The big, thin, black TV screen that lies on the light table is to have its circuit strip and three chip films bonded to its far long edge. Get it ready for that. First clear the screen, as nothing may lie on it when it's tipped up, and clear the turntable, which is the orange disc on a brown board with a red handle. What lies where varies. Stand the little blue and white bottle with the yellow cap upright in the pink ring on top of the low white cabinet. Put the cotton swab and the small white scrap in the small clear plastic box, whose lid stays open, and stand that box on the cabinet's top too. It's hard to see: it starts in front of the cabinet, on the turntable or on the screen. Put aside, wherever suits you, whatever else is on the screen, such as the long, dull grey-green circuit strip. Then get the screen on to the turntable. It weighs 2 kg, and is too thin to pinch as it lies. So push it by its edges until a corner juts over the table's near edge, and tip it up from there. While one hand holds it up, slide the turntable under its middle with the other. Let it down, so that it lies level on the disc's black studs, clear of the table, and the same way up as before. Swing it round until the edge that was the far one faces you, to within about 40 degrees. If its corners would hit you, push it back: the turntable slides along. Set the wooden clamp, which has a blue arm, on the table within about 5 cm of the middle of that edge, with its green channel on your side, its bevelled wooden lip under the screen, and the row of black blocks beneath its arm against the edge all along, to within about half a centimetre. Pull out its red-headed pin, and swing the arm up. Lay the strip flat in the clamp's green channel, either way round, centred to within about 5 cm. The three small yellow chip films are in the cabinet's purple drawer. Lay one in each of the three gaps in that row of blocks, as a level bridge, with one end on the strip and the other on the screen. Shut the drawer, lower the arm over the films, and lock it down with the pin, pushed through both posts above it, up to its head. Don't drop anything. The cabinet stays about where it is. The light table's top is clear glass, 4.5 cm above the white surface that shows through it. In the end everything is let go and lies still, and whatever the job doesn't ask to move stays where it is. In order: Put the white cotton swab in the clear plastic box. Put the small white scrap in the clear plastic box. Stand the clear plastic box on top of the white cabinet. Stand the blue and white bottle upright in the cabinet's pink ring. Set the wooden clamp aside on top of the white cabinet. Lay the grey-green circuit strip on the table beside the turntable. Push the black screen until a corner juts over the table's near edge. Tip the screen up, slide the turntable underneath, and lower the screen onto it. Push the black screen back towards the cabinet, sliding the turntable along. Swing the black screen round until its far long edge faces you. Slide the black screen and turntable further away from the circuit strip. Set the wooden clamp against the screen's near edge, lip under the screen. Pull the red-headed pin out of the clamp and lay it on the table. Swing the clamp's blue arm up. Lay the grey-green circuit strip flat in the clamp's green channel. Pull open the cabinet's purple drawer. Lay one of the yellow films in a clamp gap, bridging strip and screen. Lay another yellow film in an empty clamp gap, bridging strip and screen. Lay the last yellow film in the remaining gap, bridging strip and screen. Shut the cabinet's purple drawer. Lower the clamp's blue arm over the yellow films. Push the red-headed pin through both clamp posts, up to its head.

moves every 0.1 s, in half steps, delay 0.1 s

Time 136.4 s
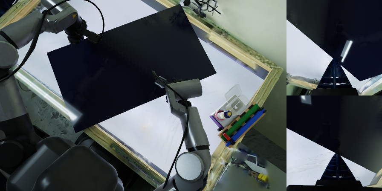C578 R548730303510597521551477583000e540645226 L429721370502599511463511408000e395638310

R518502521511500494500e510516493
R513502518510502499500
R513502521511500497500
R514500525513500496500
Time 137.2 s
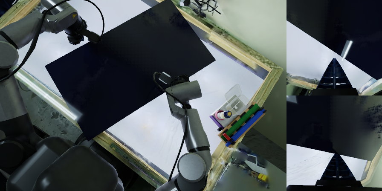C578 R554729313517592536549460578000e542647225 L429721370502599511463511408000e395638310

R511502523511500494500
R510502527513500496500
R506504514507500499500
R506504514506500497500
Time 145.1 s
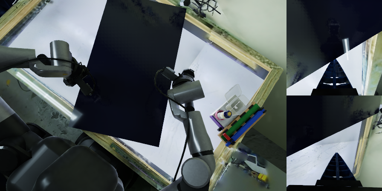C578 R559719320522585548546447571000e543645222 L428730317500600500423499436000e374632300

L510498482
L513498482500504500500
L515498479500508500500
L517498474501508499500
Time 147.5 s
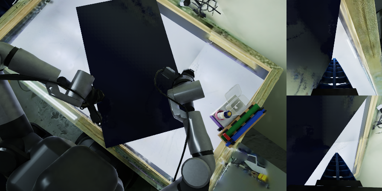C578 R559719320522585548546447571000e543645222 L446730290500600500408500462000e394626305

L518498484
L520498486499504499500
L523500486500506500500
L527500484500508500500
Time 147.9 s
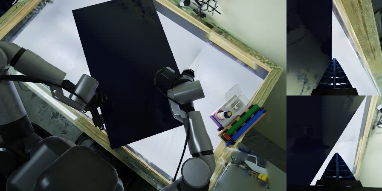C578 R559719320522585548546447571000e543645222 L450730287499600500406499466000e400626305

L530498484500506497500
L530498484500506497500
L528498486501506499500
L528498486501506499500
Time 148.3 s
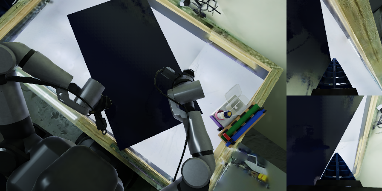C578 R559719320522585548546447571000e543645222 L455730283500600500404500471000e406625305

L523498489
L523498489499504499500
L525498489497506497500
L531498489499508496500
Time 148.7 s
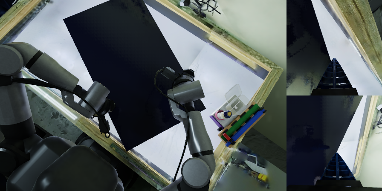C578 R559719320522585548546447571000e543645222 L459730281500600499403500475000e411625304

L531498489499508496500
L531500489499508496500
L531500489499508496500
L528500489499508496500
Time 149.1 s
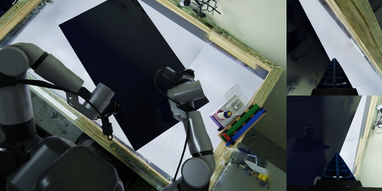C578 R559719320522585548546447571000e543645222 L464730278502600498402502481000e415625304

L528498489497506494500
L530498490494506492500
L532498490493508490500
L532500490494508489500
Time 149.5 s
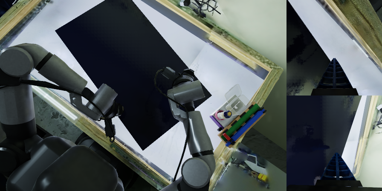C578 R559719320522585548546447571000e543645222 L470730276506600495401505486000e417626304

L531500491494506489500
L527500493494506492500
L527498496494506492500
L531498494494506489500
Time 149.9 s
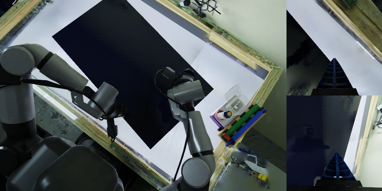C578 R559719320522585548546447571000e543645222 L475730274512599490401512491000e417628305

L532498493494506489500
L531498494494506489500
L533498496494506489500
L525498497497506492500
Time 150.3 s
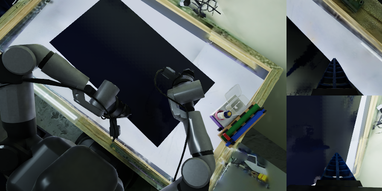C578 R559719320522585548546447571000e543645222 L481730273519597485402519496000e417630306

L527498498497506492500
L530500498496506490500
L533500498494506489500
L533500498494506489500
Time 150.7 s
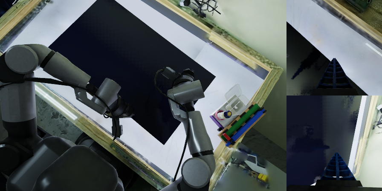C578 R559719320522585548546447571000e543645222 L487730272525595482403525500000e417632307

L531498497494506489500
L527498498496506490500
L525498500496504490500
L530500501496504490500
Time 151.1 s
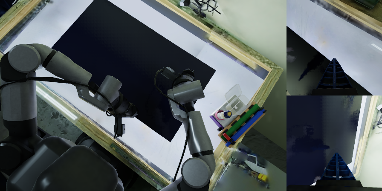C578 R559719320522585548546447571000e543645222 L493730271531592477405532503000e417635308

L533500501496506490500
L533498501496506490500
L530498501497506489500
L521498501497504492500
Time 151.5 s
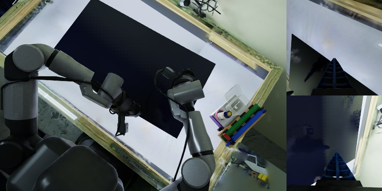C578 R559719320522585548546447571000e543645222 L499730272536589473408539507000e418638309

L523500503497504492500e499522507
L530500504496504490500
L531498505497506489500
L528498506496506490500
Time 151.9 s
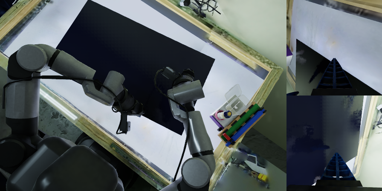C578 R559719320522585548546447571000e543645222 L504730272541586470411545510000e418642310

L518498504497502494500
L518500504497500494500
L521500504499502493500
L523498506499504493500
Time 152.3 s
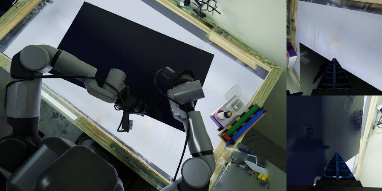C578 R559719320522585548546447571000e543645222 L508730273544583467414550512000e418645311

L520498506499504493500
L518498504499502493500
L517500506499502493500
L514500506
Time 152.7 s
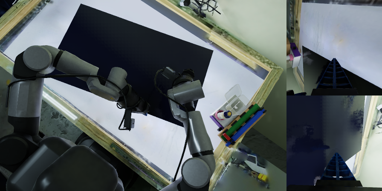C578 R559719320522585548546447571000e543645222 L512729273547581465417554514000e419648311

L514500506499502496500
L511500506
L511500506499500496500
L507500504
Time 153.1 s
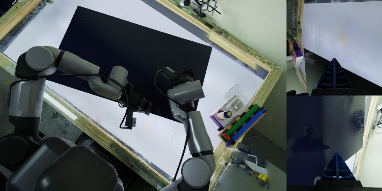C578 R559719320522585548546447571000e543645222 L514729274549579463419557515000e419650311

L503498500
L499498496
L497496492
L497496492
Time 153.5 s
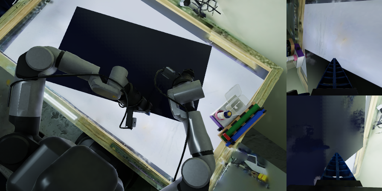C578 R559719320522585548546447571000e543645222 L514729273550579463420558515000e419650312

L497496492
L497496492
L496498493
L499496493
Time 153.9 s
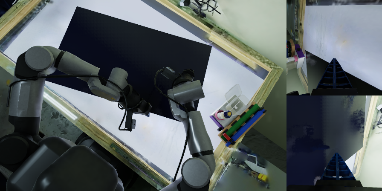C578 R559719320522585548546447571000e543645222 L514728271550579463420558515000e419649311

L497498494
L499498496
hold
hold
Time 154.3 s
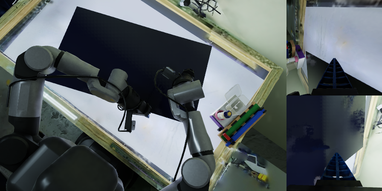C578 R559719320522585548546447571000e543645222 L514728270550579463420558515000e419649311

hold
hold
R503496492501504501540 L489500506501500504540
R507494484504510504540 L477500509504500507540
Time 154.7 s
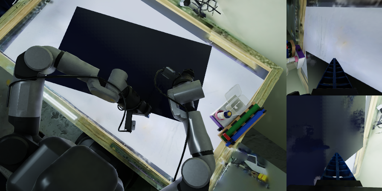C578 R559719320523585548547447571005e544645222 L513728271549579463419557515006e419648311

R507490482504510504529 L472500509504500507540
R507490482503510503510 L470502510506500506540
R507490482503510503500 L472502511506500506526
R507492482503510503500 L470504510506502508512
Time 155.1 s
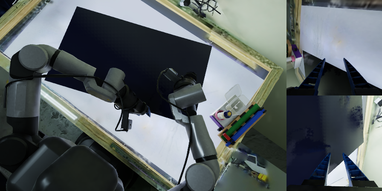C578 R560718316524584549554447565039e546643218 L508727272546582466417554517063e417646311

R506494486503508503500 L473508507503500508500
R506492486503508503500 L472508509503500508500
R507492482503510503500 L468508510506500508500
R508490480503510503500 L465508510506500508500
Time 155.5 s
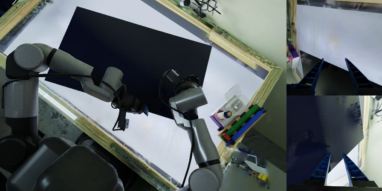C578 R562717313525584549559447561039e547642216 L505727274543584468416550519070e415644311

R507492479503510506500 L465508510504500510500
R508490480504510504500 L466508511504500510500
R507490482503510503500 L466506511506500508500
R504492487501506501500 L473506507504500507500
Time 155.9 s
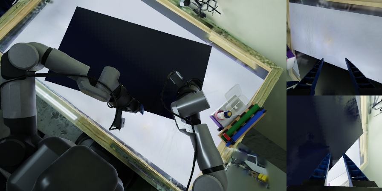C578 R564715308526583549566448554039e549640211 L498728276538588472413545521070e412641311

R506492486503508503500 L473506507504500507500
R507492482504510504500 L469506509506500508500
R508492480503510503500 L468506510506500508500
R507492479501510504500 L468504510506500508500
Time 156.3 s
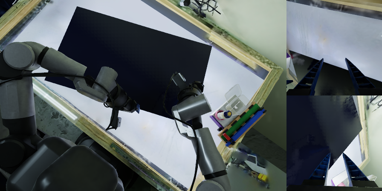C578 R565714305527583549571448548039e551639208 L493728278534590475411540523070e410639311

R506490480503510506500 L468504510504500510500
R507490482504512504500 L470504510504500507500
R504492487503508503500 L477502509503502506500
R504492487503506503500 L476502507504500507500
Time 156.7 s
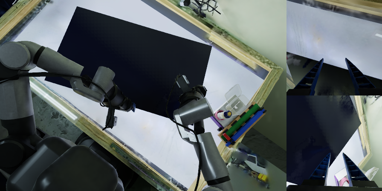C578 R567712301528583548576450541039e552638205 L487729280530593478409535524070e408638310

R506492483503510503500 L475502509506500506500
R507490482503510503500 L470502510506500506500
R506490483504510504500 L472502511504500507500
R508490480504512504500 L472500511506500508500
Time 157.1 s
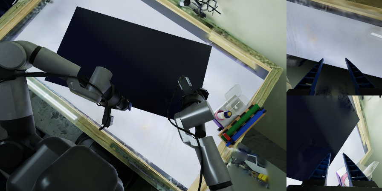C578 R568711298529582548580451534039e553637202 L482729282526595481408530525070e406636310

R506490480504510504500 L472500509506502508500
R504490487503506503500 L479500507504502504500
R504490487503508503500 L479502507504500504500
R504490484504510504500 L473502510504500507500
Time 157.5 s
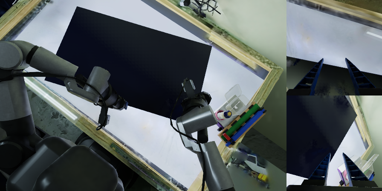C578 R569710294531582548584453527039e554636198 L477729283521596484407525527070e404635309

R507490482503510503500 L470500510504500507500
R507488482503510503500 L473500510504500507500
R506488483504510504500 L473502510504502507500
R507488482504510504500 L472502511506502506500
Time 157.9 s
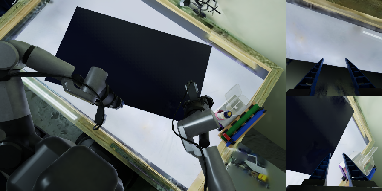C578 R571708290532582547587455519039e554635195 L471730285516598487406519527070e402634309

R504492487503508503500 L477500509506502506500
R504490487503508503500 L477500506504500507500
R506490486504510504500 L476500507504500507500
R507488482504510504500 L472502509506500506500
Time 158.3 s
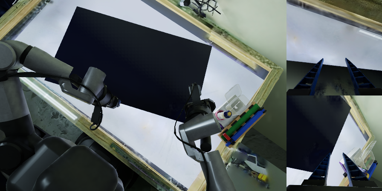C578 R572707287533582547590457512039e555635191 L466730287512599490405514528070e401633309

R506490483504510504500 L472500511506500506500
R506490483504510504500 L470500510504500507500
R506490483503510503500 L472500511504500507500
R504490487503508503500 L479502507504502507500
